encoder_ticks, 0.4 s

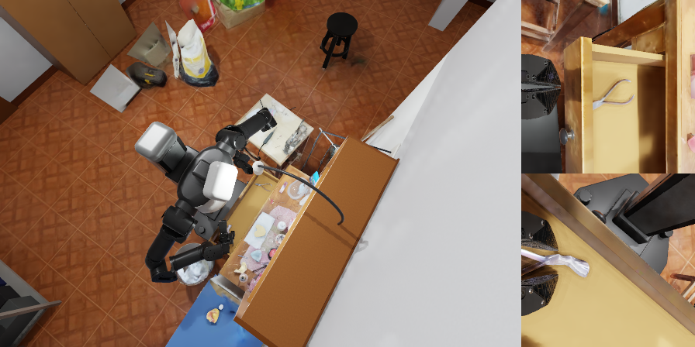R joints 12 -56 37 -127 37 8 70, 140 -153 45, -20 30 -93, 80 59 2, 31. L joints 144 113 31 -119 38 -48 76, 68 268 73, 63 -6 -77, -9 -100 0, 0. Camera 394 -177 1705, -16 28 -95, 87 49 0
2181,1411,2474,606,2466,2143,2842,31,3687,3329,2397,696,2486,1502,2918,0

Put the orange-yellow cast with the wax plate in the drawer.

2194,1381,2449,549,2446,2172,2862,32,3687,3329,2397,696,2486,1502,2918,0
